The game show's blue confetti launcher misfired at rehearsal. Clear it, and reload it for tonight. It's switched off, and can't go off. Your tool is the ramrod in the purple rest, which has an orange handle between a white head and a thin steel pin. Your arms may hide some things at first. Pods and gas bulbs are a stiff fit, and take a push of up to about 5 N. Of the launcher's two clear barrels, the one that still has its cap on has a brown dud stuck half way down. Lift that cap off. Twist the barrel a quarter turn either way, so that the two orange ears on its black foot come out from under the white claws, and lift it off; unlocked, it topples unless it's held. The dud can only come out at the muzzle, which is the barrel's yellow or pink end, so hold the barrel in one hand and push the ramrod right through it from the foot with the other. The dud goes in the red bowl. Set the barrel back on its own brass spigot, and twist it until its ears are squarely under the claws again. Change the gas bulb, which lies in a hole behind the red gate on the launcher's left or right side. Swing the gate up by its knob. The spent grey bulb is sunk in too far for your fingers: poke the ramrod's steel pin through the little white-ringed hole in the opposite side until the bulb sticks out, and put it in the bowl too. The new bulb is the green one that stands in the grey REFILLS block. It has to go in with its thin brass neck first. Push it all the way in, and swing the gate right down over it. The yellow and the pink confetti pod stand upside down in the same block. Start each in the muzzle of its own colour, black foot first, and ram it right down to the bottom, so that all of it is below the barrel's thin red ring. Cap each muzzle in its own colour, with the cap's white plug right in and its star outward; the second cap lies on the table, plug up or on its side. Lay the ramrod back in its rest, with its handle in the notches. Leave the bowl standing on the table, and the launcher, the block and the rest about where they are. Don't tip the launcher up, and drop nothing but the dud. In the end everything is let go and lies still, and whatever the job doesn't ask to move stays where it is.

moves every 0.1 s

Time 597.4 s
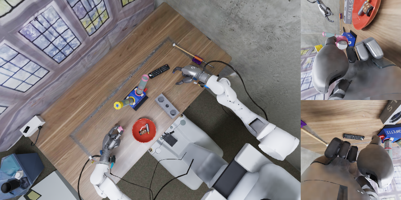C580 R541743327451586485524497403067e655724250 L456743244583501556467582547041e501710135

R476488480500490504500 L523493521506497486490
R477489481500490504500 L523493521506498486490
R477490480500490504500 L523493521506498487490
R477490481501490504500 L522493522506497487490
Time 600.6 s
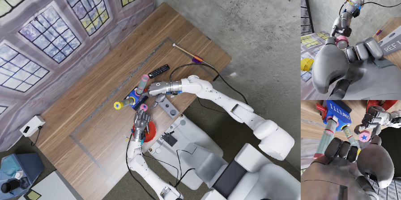C580 R495724283454571447582512445067e631724271 L490730276547430553517566573041e531728153

hold
hold
R497503497500499500500
R495508493499499501500
R495510492
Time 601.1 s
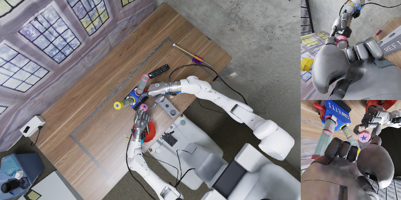C580 R493725282453570446583513445067e631724270 L490731276547430553517566573041e531728153

R496510492
R497507495
R497506496
R497506496
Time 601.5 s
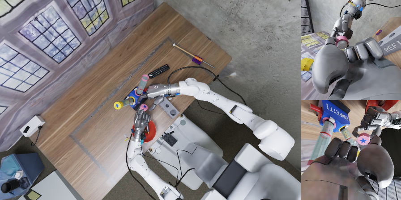C580 R492728281453570446583513445067e631724269 L490731276547430553517566573041e531728153

R498504496
R498503496
R498504496
R497505496
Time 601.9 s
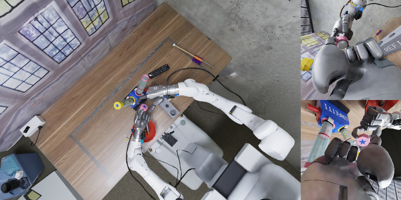C580 R491729279453570446583513445067e630725269 L490731276547430553517566573041e531728153

R497505496
R499504497500500500460
R500501499500500500460
R500501499500500500460
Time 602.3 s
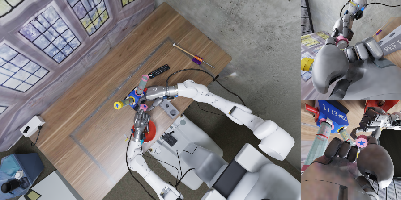C580 R491730278453570446583513445039e630725268 L490731276547430554517567573041e531728153

R500501501500500500464
R500501501500500500464
R500501501500500499464
hold
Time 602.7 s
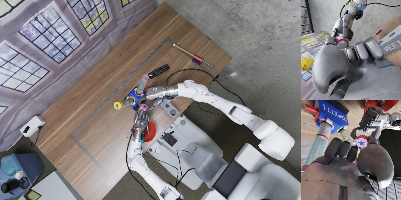C580 R491730278454570446583513446039e630725268 L490731276547430554517567573041e531728153

hold
hold
hold
L500499499500500500528
L500499499500500500528
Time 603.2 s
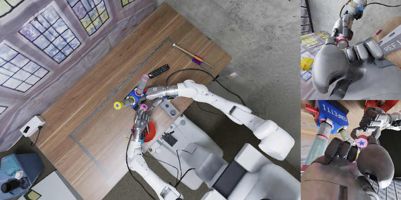C580 R491730278454570446583512445039e630725269 L490730276547430553517566573051e531728153

L500499500500500500523
R500499499 L499503500499499500505
R500498498 L499504500
L499503500
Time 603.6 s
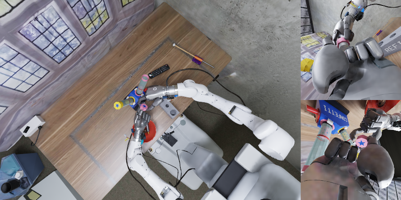C580 R490730278454570446583512445039e630725269 L490730276547430553517566573064e531728153

L499503499
L495507492
L490510485
R504493507 L488507478
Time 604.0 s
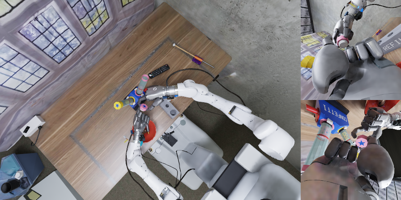C580 R491730278454570446583512446039e630725269 L488732273547429553517566573064e530728151

R509486514501500500490 L488500475
R509480523504500499490 L491496475
R508479525504499499490 L492496477
R507479526504499499490 L494497481
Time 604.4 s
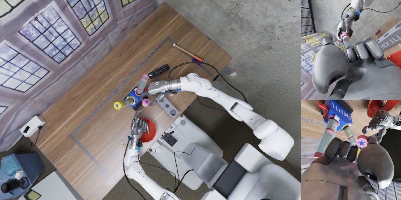C580 R494723286456573448584513447039e630722274 L485731264547430554517566573064e529727146

R507481527505499498490 L494497483
R506482527505499498490 L495497485
R505481528505499498490 L496497487
R505482529505499498490 L497497489
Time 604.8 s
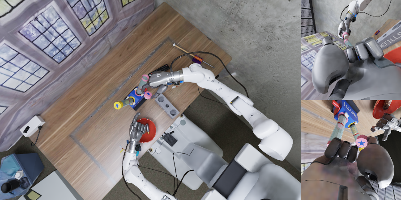C580 R497717296460578452586513450039e628718282 L483730259547430554517567573064e529727142

R504482529505499498490 L497498490
R503484530505499498490 L497498491
R502484530505499498490 L498498492
R502484530505499498490 L498498493
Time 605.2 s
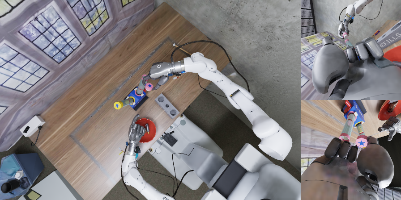C580 R498712305463582456587513452039e626713289 L482729257547430554516567573064e529726141

R502484530505499498490 L498499494
R501485529505499497490 L499499496
R501486527505499497490 L500499498
R499489524505499498490
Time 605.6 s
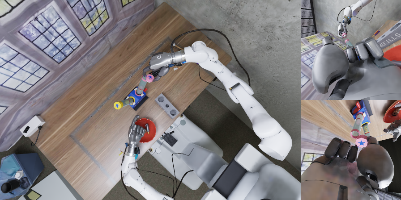C580 R499706317467587462588514455039e622705297 L482729255547430554516567573064e529726140

R497492521505499498490e494480517
R497497513503499498490e497485512
R496499510503499498490
R494502509504498498490
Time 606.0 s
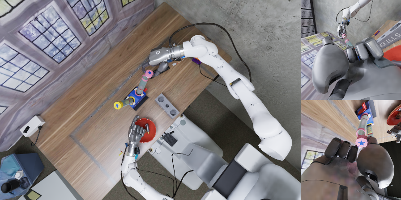C580 R498705323470589467589514457039e620700301 L482729255547430554517567573064e529726140

R496501508503499498490
R496502506502499499490
R496505504502499499490
R496505503
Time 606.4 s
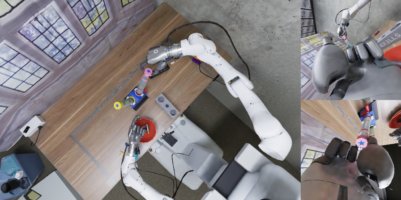C580 R496706325473591469590513459039e617698302 L482729255547430554517567573064e529726140

R496504501501500499490
R496506500
R497506499
R497506498
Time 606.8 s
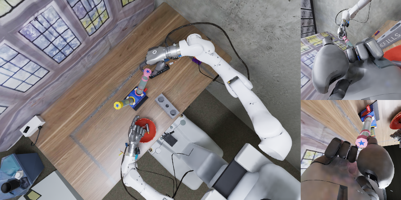C580 R495708325473592470590513459039e616698302 L482729255547430554517567573064e529726140

R498504499
R499504499
R500503499
R500502499
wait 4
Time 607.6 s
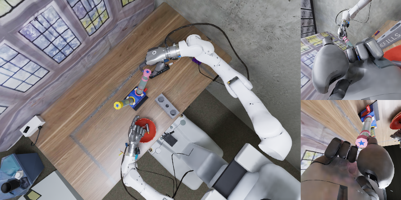C580 R495709325473592470590513459039e616698302 L482729255547430554517567573064e529726140

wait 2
R499503496
R498507493501500499490
R497509493
R497509494
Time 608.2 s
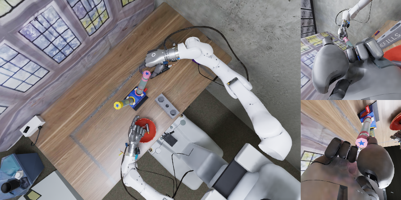C580 R494711323474592471590513459039e617699301 L482729255547430554517567573064e529726140

R499505497
R499505498
R498505498
R499505498
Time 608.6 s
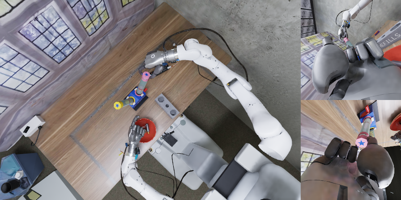C580 R494713322474592471590513459039e617700301 L482729255547430554517567573064e529726140

R499506498
R499505499
R499506498
R499506498
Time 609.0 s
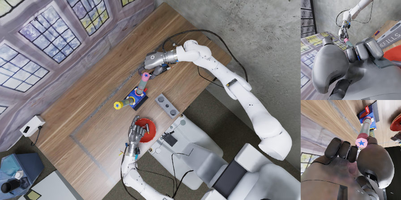C580 R493715321474592471590513459039e617701300 L482729255547430554517567573064e529726140

R499504499
R500504499
R501504499
R501504499
R501504499
R501504499
R501504499
R501504499
R501504500
R501503500
R501503500
R501504500
R501504500
R501503500500500500530
R501503500500500500530
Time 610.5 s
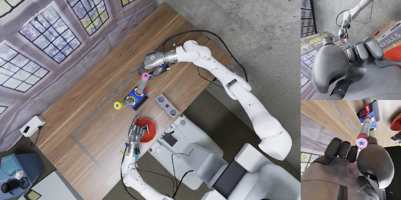C580 R493715321473592471590514459039e617701300 L482729255547430554517567573064e529726140

R501504500500500499524
R499496501500500500505
R499494502
R499495501
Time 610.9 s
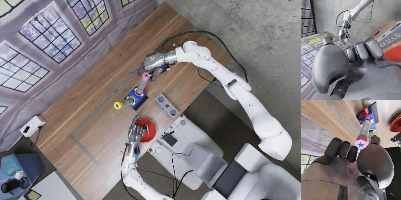C580 R493717321475592471591512459063e617701300 L482729255547430554517567573064e529726140

R499497501
R503484505
R507471509
R512457515
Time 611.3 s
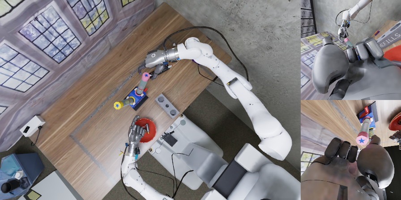C580 R495710323475592470591512460063e617698302 L482729255547430554517567573064e529726140

R513451517
R512456516
R509463514e506478513
R505481508e507485509
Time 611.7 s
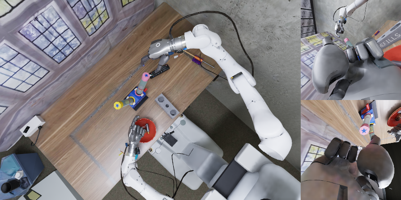C580 R499695327474592470591513460063e617692306 L482729255547430554517567573064e529726140

R502494504
R500503499
R500502499
hold
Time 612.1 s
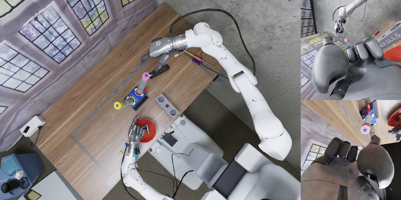C580 R500693329474592471590513459063e618690307 L482729255547430554517567573064e529726140

hold
hold
hold
hold
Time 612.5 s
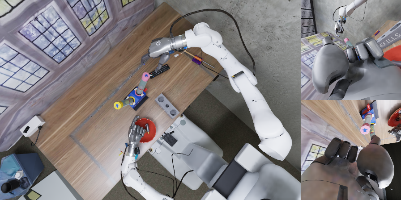C580 R500693329474592471590513459063e618690307 L482729255547430554517567573064e529726140

hold
hold
hold
hold
